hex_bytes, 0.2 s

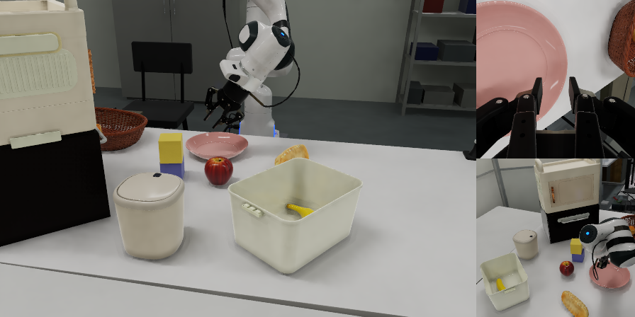R -82 433 1253, -58 79 19, -74 -61 27, 33. Camera 542, 0 41 91, 100 0 0

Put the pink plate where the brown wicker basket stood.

7955D969B7918397C7A21
